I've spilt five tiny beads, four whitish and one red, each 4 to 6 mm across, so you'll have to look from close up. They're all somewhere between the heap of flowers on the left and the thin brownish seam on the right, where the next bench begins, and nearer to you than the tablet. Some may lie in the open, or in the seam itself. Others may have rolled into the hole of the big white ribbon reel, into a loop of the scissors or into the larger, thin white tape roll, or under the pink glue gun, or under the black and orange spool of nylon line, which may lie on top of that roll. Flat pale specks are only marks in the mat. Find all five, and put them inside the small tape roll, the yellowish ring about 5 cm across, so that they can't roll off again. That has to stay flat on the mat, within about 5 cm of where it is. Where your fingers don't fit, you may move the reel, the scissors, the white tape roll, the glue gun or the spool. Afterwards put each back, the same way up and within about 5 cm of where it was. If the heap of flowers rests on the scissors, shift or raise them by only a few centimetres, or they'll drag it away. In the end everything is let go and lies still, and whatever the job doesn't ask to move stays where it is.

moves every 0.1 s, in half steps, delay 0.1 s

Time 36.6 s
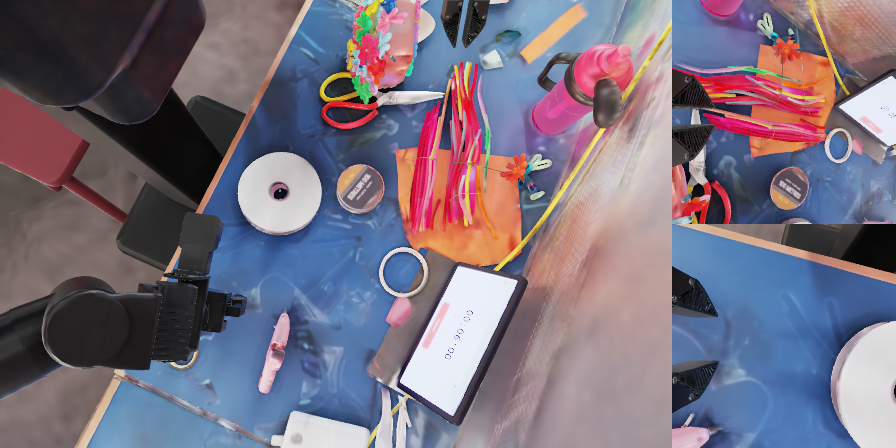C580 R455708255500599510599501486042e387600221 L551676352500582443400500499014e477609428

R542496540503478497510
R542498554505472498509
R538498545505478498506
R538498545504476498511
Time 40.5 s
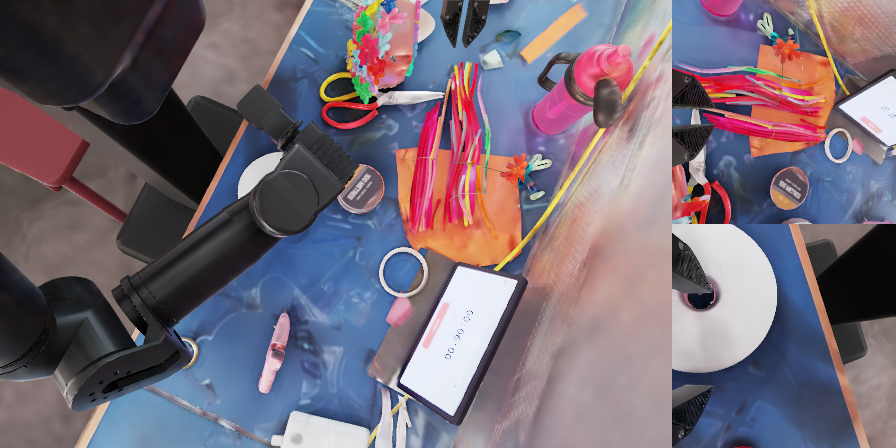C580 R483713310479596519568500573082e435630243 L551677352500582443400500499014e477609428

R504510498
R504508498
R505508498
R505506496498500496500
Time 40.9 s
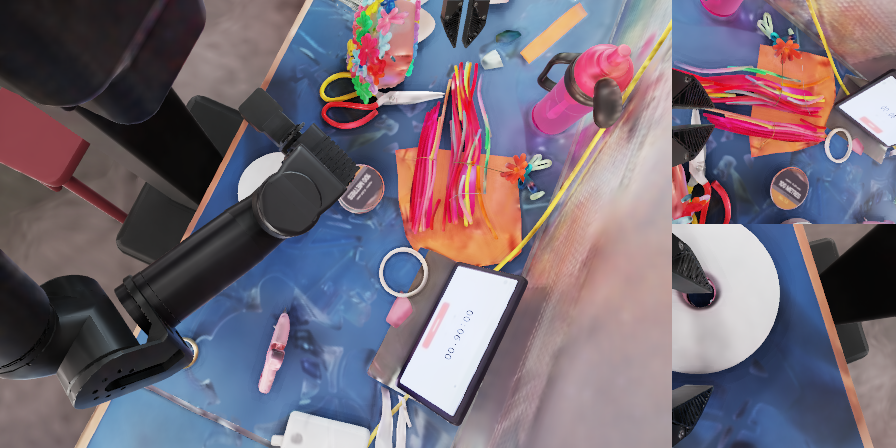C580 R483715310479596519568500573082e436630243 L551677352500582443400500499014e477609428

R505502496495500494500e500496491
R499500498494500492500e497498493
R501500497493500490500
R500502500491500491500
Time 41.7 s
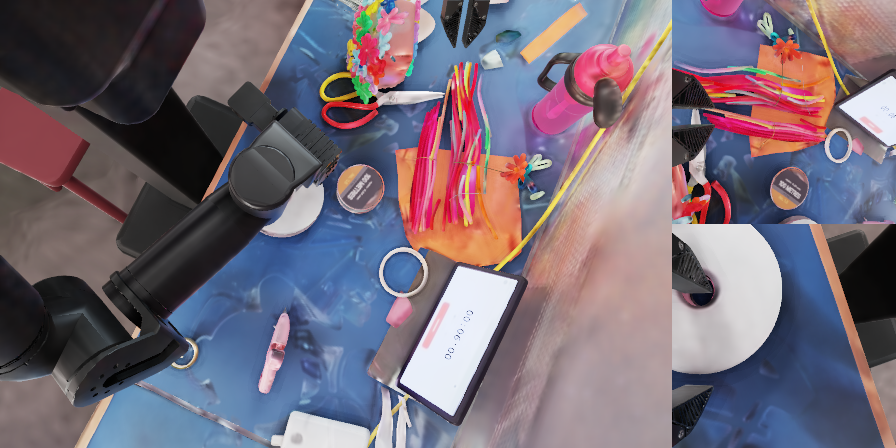C580 R485717309491599509569500573082e433630244 L551677352500582443400500499014e477609428

R499502503491500491500
R497502503493498490500
R498500505494498492500
R497502503496500495500
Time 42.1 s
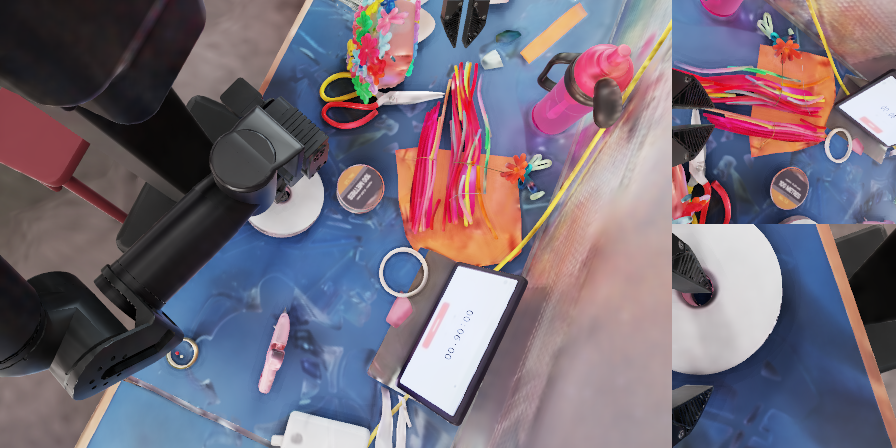C580 R485717308498600502568500573082e431631245 L551677352500582443400500499014e477609428

R497502503498500496500
hold
hold
hold
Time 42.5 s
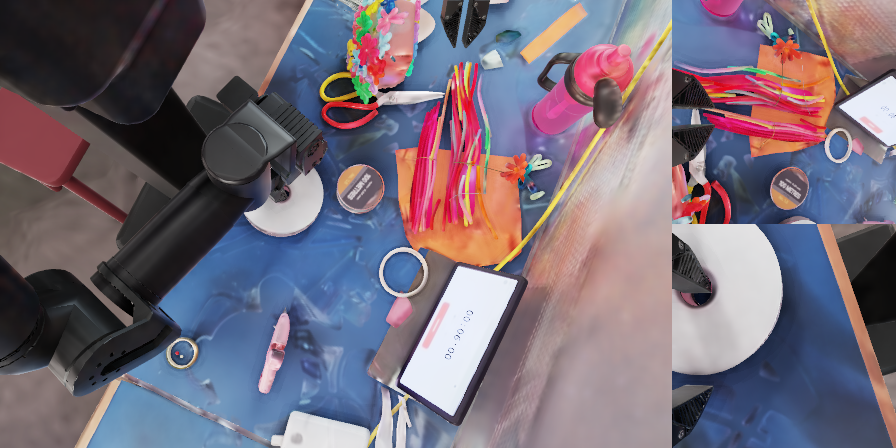C580 R485717309500600501568499573082e431631245 L551677352500582443400500499014e477609428

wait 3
R500500500500500500494
R500498500500500500494
R500498500500500500488
R500498500498500501488
R499498498498500501488
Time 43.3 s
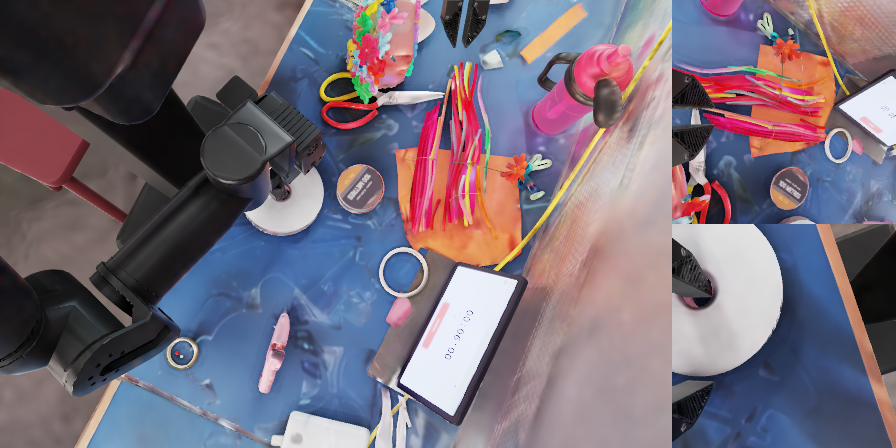C580 R485717309500600501568500573073e431631245 L551677352500582443400500499014e477609428

R501498502500500500488
R501500502500500500488
R501500502500500500494
R499484498500500500494
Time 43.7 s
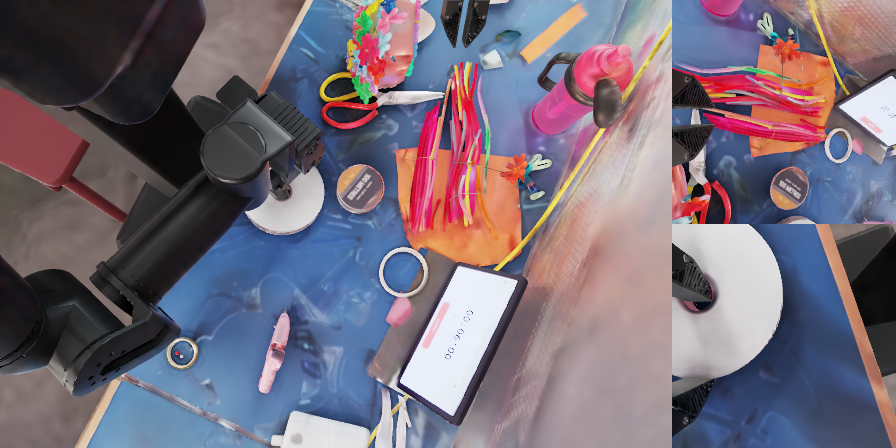C580 R485717309500600500568500573069e430631245 L551677352500582443400500499014e477609428

R498468495500500500494
R487474471500500500504
R474490446
R465500432
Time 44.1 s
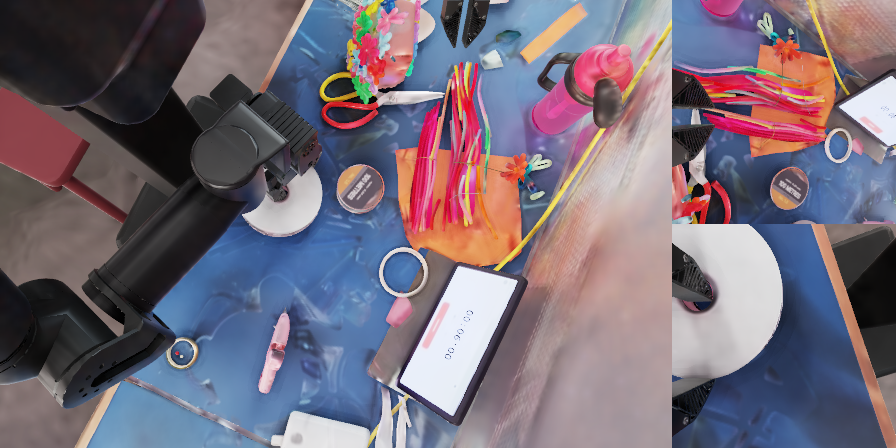C580 R483713305500600500568500573069e428629242 L551677352500582443400500499014e477609428

R465500432
R477500453
R477500453
R471498445
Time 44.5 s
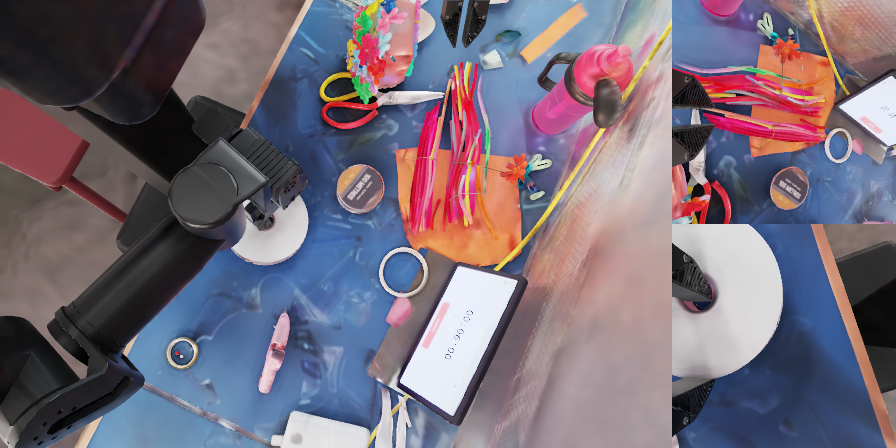C580 R477713294500600500568500573069e422625232 L551677352500582443400500499014e477609428

R476500452
R480502461
R479504463
R483504468
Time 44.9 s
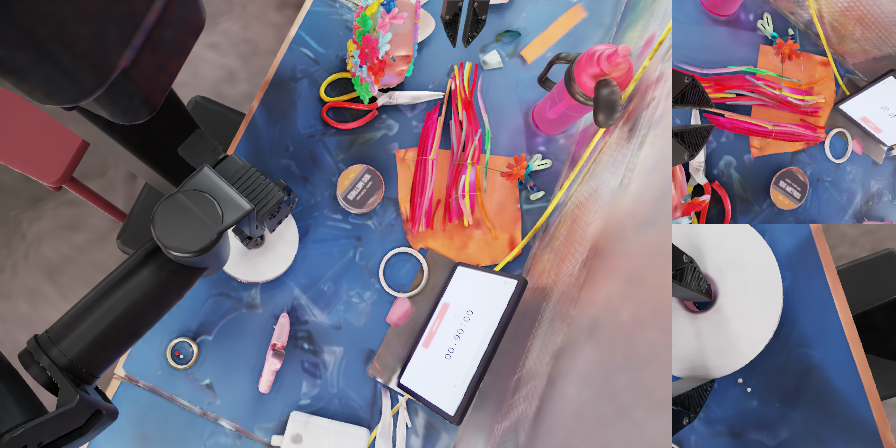C580 R473713285500600501568500573069e418621226 L551677352500582443400500499014e477609428

R493512485
R498522496
R495520494
R497510499
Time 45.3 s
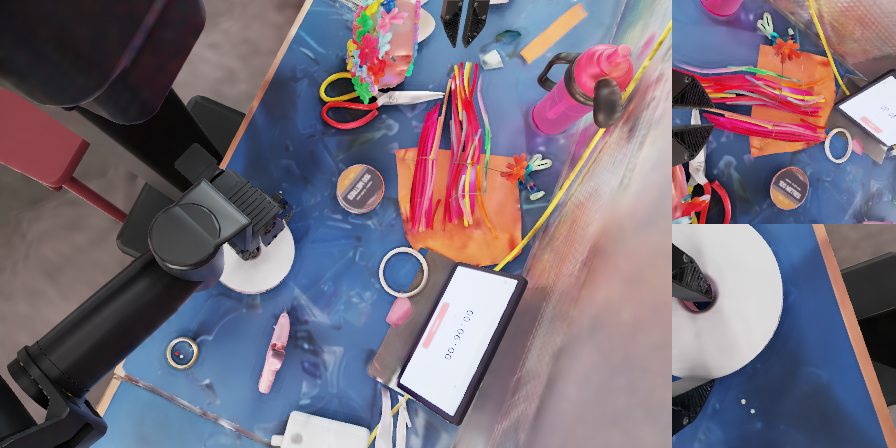C580 R471716282500600500568500573069e417619224 L551677352500582443400500499014e477609428

R498504501
hold
R500502500500500500514
R500502500500500500509
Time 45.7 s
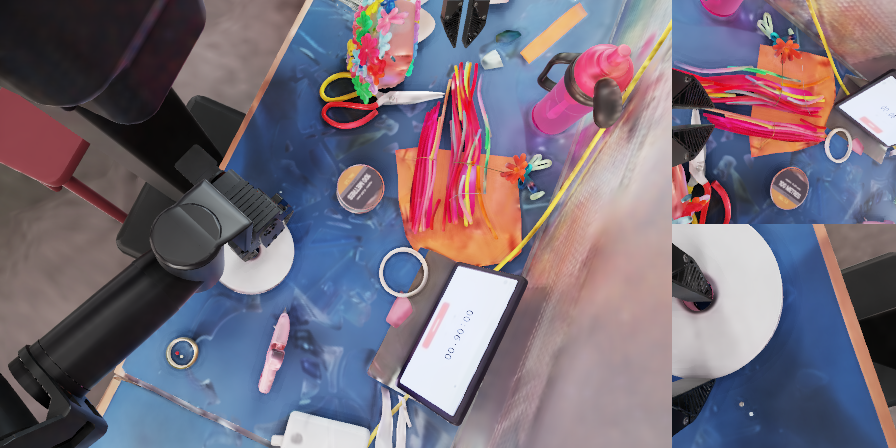C580 R471717282500600500568500573070e417619224 L551677352500582443400500499014e477609428

R498502501500500500506
hold
hold
hold
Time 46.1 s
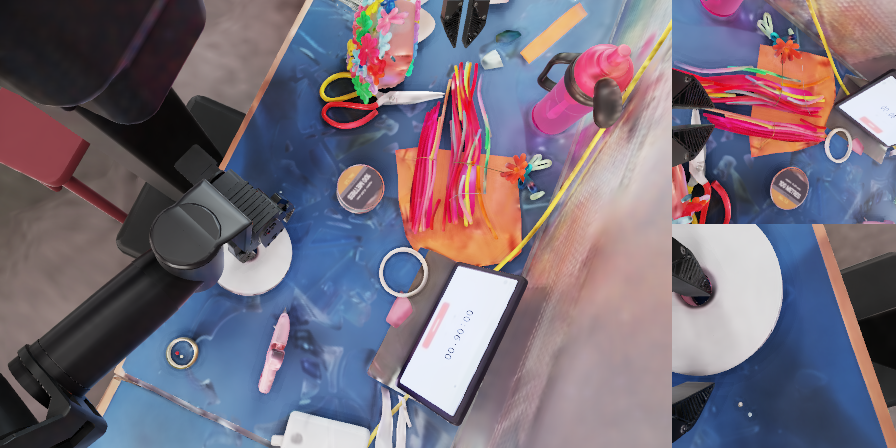C580 R471717282500600500568500573077e417620225 L551677352500582443400500499014e477609428

hold
R499502498494500505500
R499506498490500511500
R504506500488500512500
R504506498485500511500
R503498501492500506500
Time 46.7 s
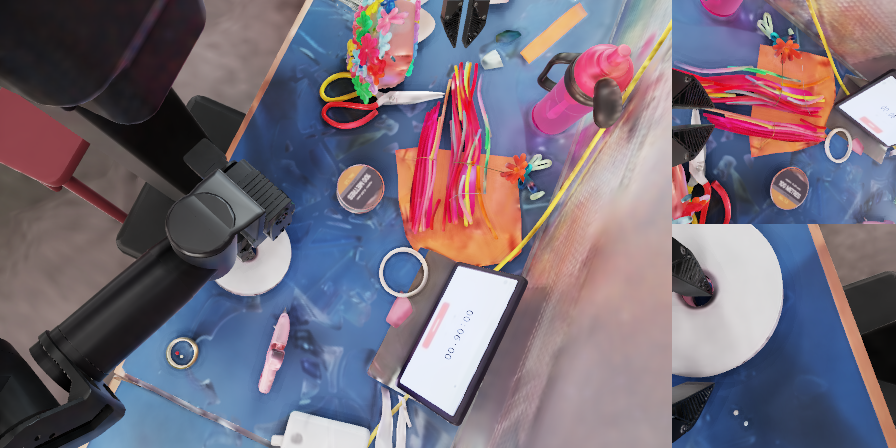C580 R470718281492599492568511573077e420622228 L551677352500582443400500499014e477609428

R503492501
R503482497
R503474497
R503482497
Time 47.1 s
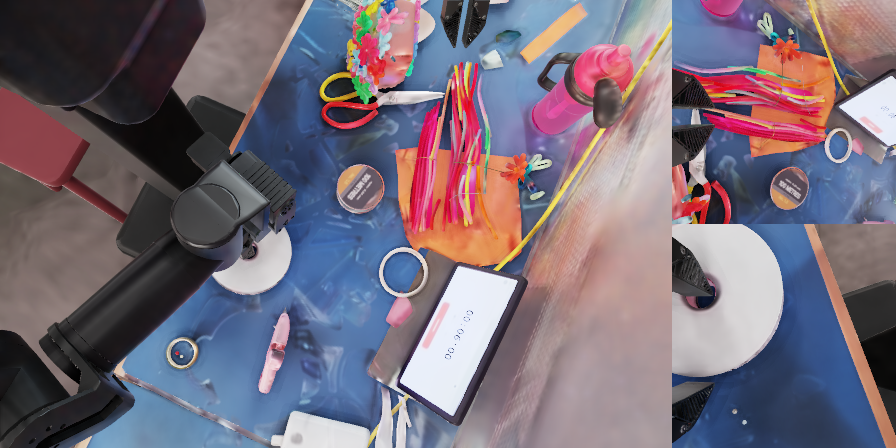C580 R470716282490599490567514573077e422623230 L551677352500582443400500499014e477609428

R503494497
R501498497
hold
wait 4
R503476501504504498485
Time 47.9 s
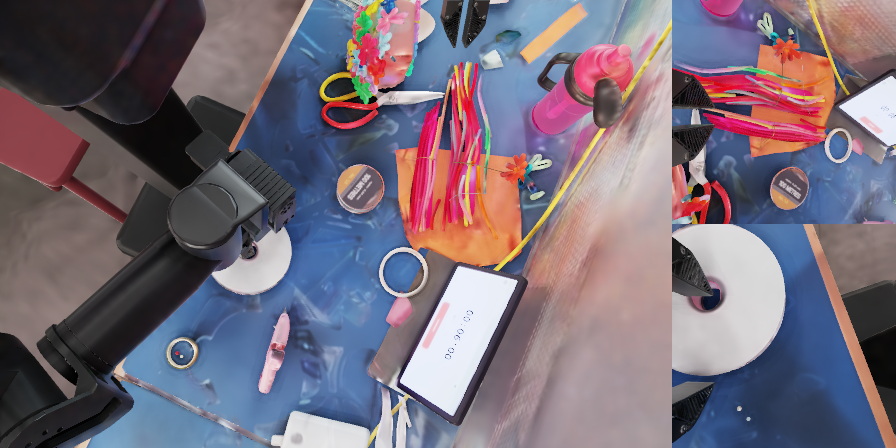C580 R471715282490599490567514573077e421623229 L551677352500582443400500499014e477609428

R503452503505508496485
R513460529506510493460
R520478559506510493465
R524486573506510495476
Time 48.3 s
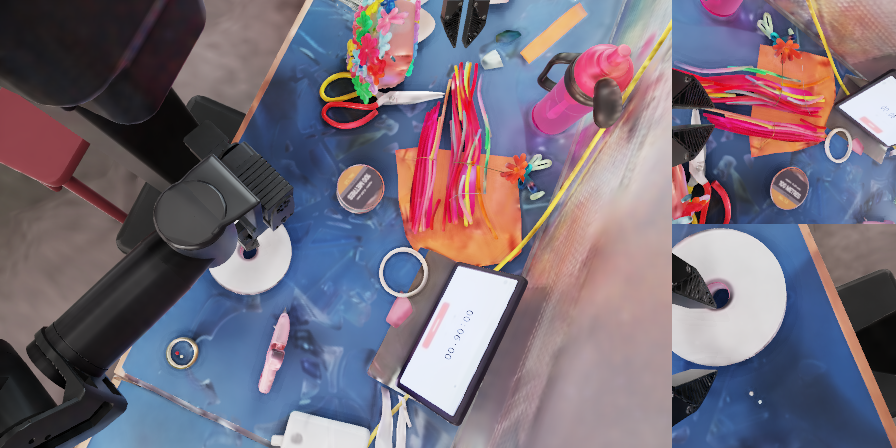C580 R473708285493600493572510569049e420623229 L551677352500582443400500499014e477609428

R519504566508508494472
R513522549506508495478
R508526538504508498485
R508520533504506498495
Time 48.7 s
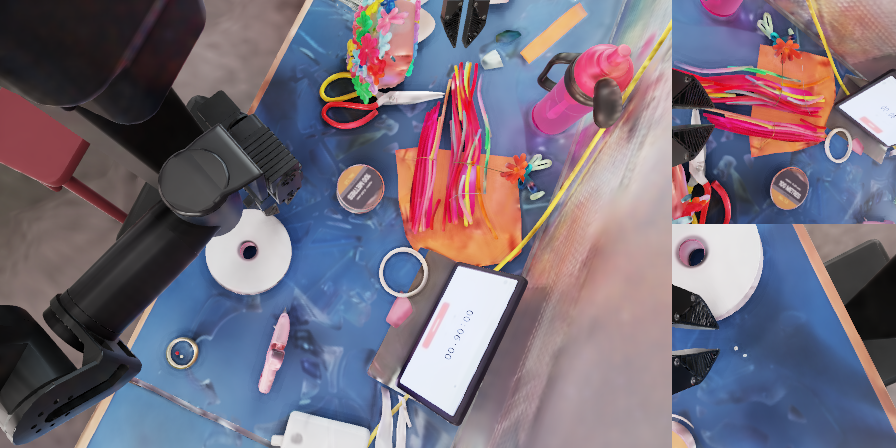C580 R477709296497600497577504564016e421627236 L551677352500582443400500499014e477609428

R504516524503504497500
R499518513
R496518506502502499500
R497516503
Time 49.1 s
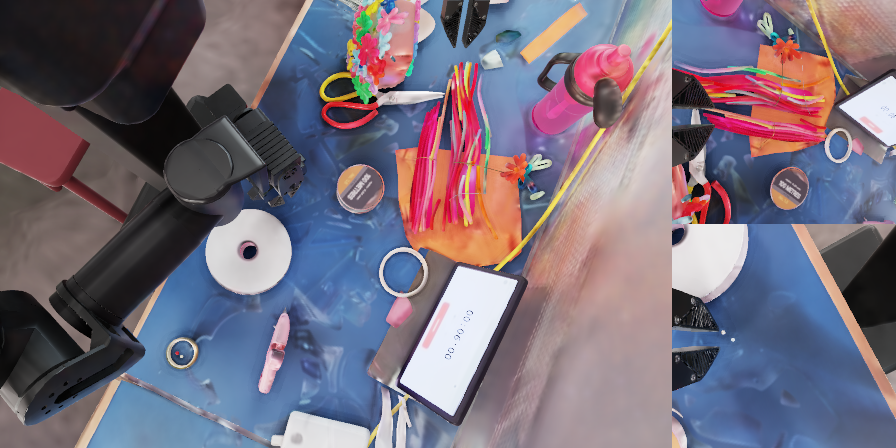C580 R479712300499600499579501562014e421628240 L551677352500582443400500499014e477609428

R496516502
R496516502500502500500
R497514503
R497514503502502499500
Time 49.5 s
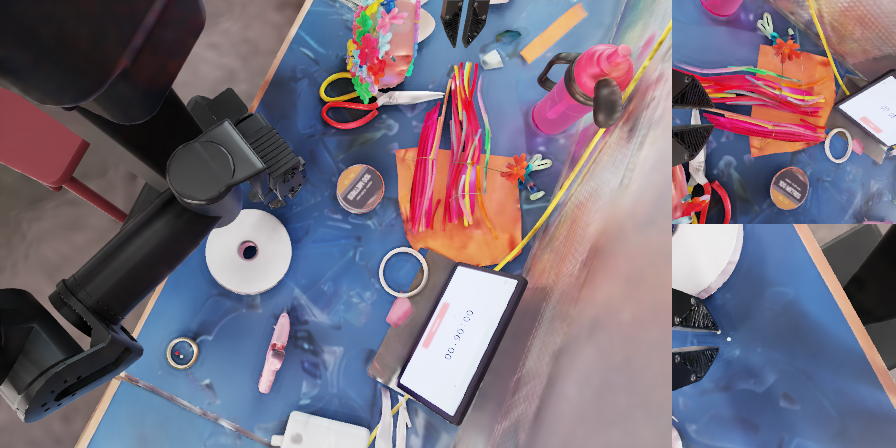C580 R479715299500600500580500561014e421628240 L551677352500582443400500499014e477609428

R499510503
R496504502
hold
hold
